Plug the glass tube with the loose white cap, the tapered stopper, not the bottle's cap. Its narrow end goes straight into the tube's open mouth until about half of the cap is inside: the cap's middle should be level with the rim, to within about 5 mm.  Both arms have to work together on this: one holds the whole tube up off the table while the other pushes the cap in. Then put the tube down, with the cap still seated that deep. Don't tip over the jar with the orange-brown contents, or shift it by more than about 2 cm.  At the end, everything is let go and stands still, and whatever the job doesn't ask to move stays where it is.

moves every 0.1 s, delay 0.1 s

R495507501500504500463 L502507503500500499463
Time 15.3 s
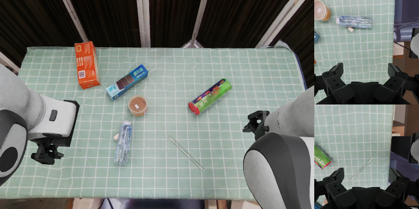C569 R562635268499600496497496400085e558550152 L437636274500600498494498400085e433550158

R491514501500507500463 L505514506500500498463
R482527502500512500466 L509527511500500496466
R475539503500516500476 L512539515500500495475
R473543502500517500486 L514545515500500494483
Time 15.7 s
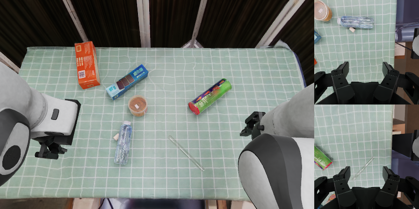C569 R559638269499600497491497400057e557550153 L438639276501600499494499400060e433549160

R473546502500518500500 L515548515499501494492
R473547502500518500500 L515549515499501493500
R474544502500518500500 L515546515500501493500
R473545502500518500500 L514546516500501493500
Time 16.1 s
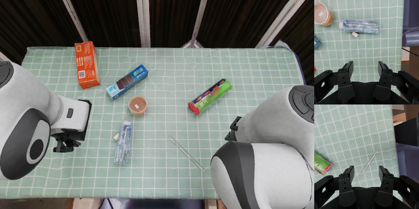C569 R552650270499600498475498403048e555548158 L442650280505600499494499400048e433546170

R472545502500519500500 L514547516500501493500
R472544502500518500500 L513545515500501494500
R473546501500518500500 L513547514499501494500
R473547501500519501500 L514548514499501494500
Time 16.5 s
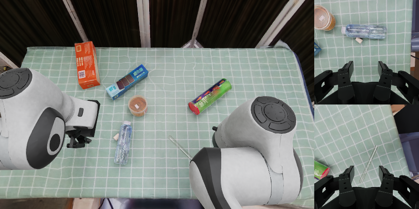C569 R545661271500600499460499409048e554545165 L446662285511599499494500400048e433543182

R475546501500518501500 L513546513500501494500
R477548501499519501500 L512548512500501494500
R480549500499518501500 L511548511500501495500
R483548500499518501500 L510546509500501495500
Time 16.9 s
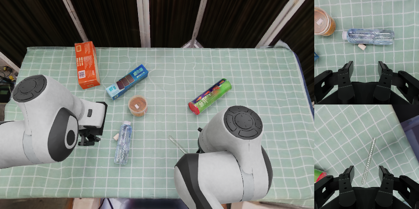C569 R538673272500600500445500417048e552543176 L450674288516599499494500400048e434542195

R489538499499514501500 L506535507500501497500
R494533499499511501500 L505531506
R497528500499508500500 L504526507500500498500
R499526500500507500500 L504523507
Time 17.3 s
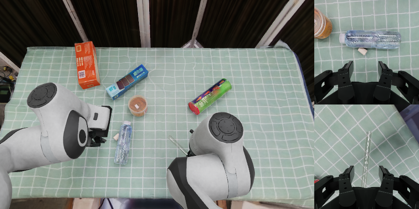C569 R534683272499600499435499424048e552543188 L452684289519598499493500400048e436543206

R499524500500505499500 L503522506
R500522499500504499500 L502519505
R500519499500504499500 L502517504
R500517499500503499500 L503516504501501499500
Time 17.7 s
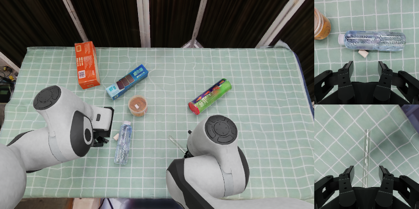C569 R533688273499600500432499427048e552543194 L453689289520598499494500400048e437544211

R501516499500503499500 L503515504
R501516499500503500500 L503515504
R501514499500503500500 L502514504
R501511498 L502511504
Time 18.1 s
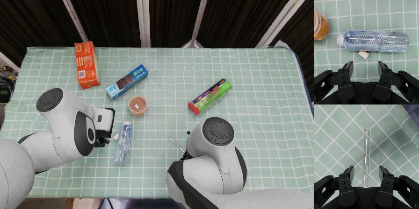C569 R533691273499600500431499428048e552543199 L454691290521598499493501400048e438545214

R501508498 L502508503
R500506498 L502506503
R501505499 L501505503
R501505499 L501505503
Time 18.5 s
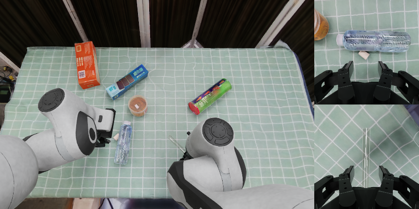C569 R533693273499600500430499429048e552544201 L454693290521598499493500400048e438545216

R501504498 L501505502
R501503498 L501504501
R501502498 L501502500
hold
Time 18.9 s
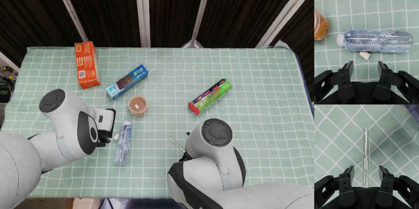C569 R533694273499600500429499429048e552544202 L454694290521598499493501400048e439546217

hold
hold
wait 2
R500508502 L501511501500501499500
R499517504 L502524503
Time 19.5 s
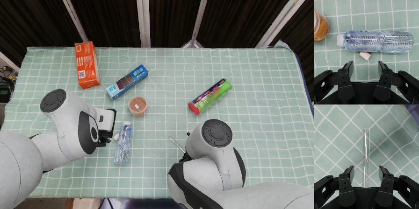C569 R533694272499600500429499429048e553544203 L454694291521598500493501400048e439546218

R499527503 L503529502
R498532502 L503529502
R498532502 L502524502
R499529503498502501500 L502518503
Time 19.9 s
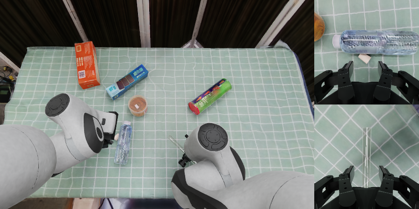C569 R533700272500600501430501428048e554546209 L455700290522598500492501400048e441548223

R499524505 L501513504
R498519507 L500510503
R496513507 L499507503
R497508507 L499507502
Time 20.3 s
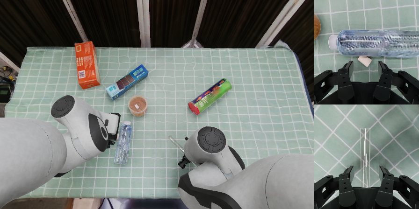C569 R534706272500600500429500429048e556548218 L456704291522598499492501400048e443550228

R497505507 L500508502
R499503507 L500510502
R499502506 L501511502
R500502506 L500510502
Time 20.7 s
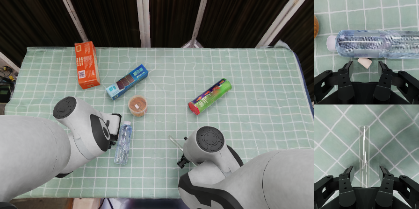C569 R533707272499600500429499430048e556549220 L457706291522598499492501400048e443551229

R499502505 L499507502
R499501503 L498504503
L497502503
L497501503
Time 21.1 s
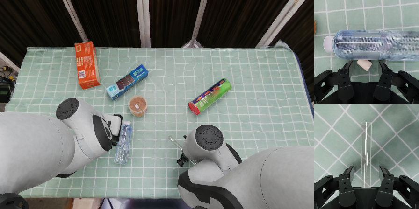C569 R533708273499600500429500430048e556550221 L457708290522598499492501400048e444552231

L498501502
L498501502
hold
hold
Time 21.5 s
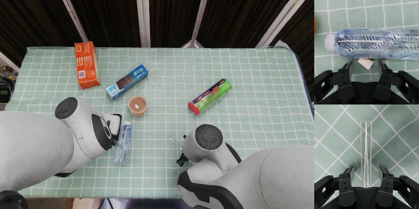C569 R533708273499600500429500430048e556550222 L457708291522598499492501400048e443552232

hold
hold
hold
hold
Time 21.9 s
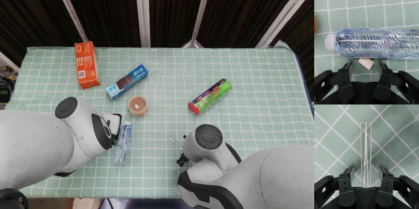C569 R533708273500600500429499430048e556550222 L457708291522598499492501400048e443553232

hold
L502499499500500500493
L503499499500500500493
L503499499500500500495
L502499499
hold
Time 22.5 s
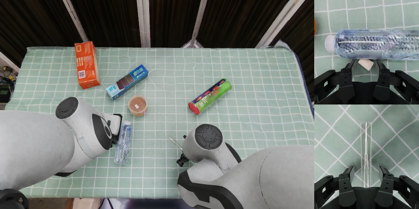C569 R533708273500600500429499430048e556550222 L457708291522598499492501400041e443553232

hold
hold
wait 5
L501499499500500500460
L501499499500500500460
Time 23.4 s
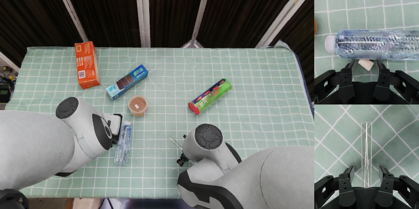C569 R533708273500600500429500430048e556550221 L457708291522598499491501400039e443553232

L501499499500500500462
L501499499500500500470
L501499499500500500471
L500499499500500500471
L500499500
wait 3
L494499500
L489498501
L482498501
L477498501
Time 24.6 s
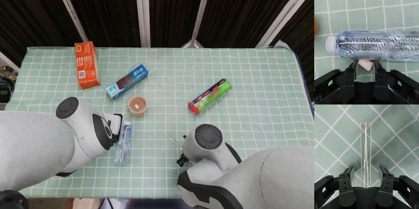C569 R533708273500600500429499430048e556550221 L457708291522598499492501400029e443553232

L476498500
L478498499
L481499498499503500490
L483500497499503500490
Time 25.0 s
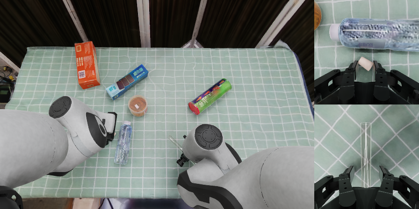C569 R533708273500600500429500430048e556550221 L452707293521598501495502400029e442552232

L484501496498504500490
L485502496498504499490
L485502496498504499490
L488502496498504499490
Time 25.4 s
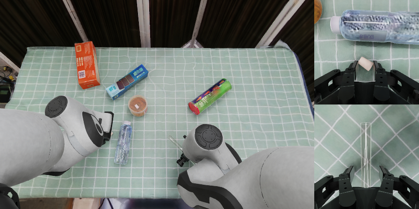C569 R533708273500600500429500430048e556550221 L449707293521598501495502400029e441552232

L491502496498504499490
L494502495498504499490
L495502495498504499490
L495502495498504499490
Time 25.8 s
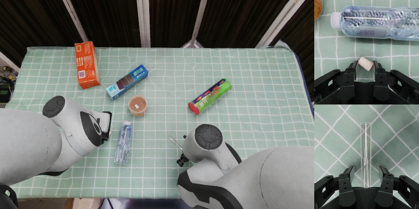C569 R533708273500600500429500430048e556550221 L448707293521598501495502400029e441552232

L495502495498504499490
L495502496498504499490
L496501498
L497501499
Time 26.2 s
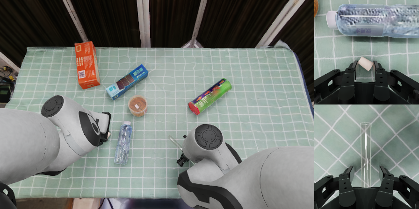C569 R533708273500600500429500430048e556550221 L447708292521598499492501400029e440552232

hold
hold
L502500502
L502500502
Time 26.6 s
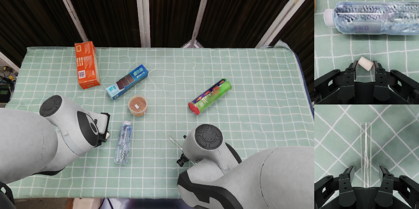C569 R533708273500600500429500430048e556550221 L446708292522598499491501400029e440552232

L501500502
L501500502
L501500502
L501500502
L501500502
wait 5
L501501500500499500523
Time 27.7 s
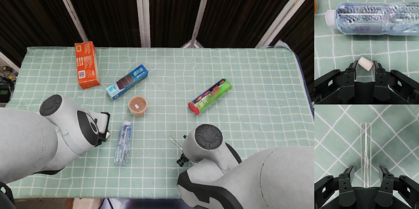C569 R533708273500600500429500430048e556550221 L446708292522598499491501400029e440552232

L501501500500499500523
L501501500500499500523
L501501500500499500516
L501501500500499500508
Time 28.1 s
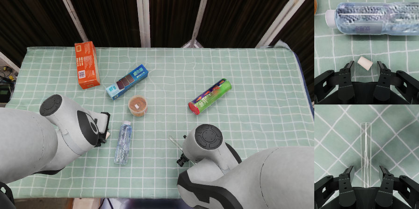C569 R533708273500600500429500430048e556550221 L446708292522598499491501400047e440552232

hold
hold
hold
hold
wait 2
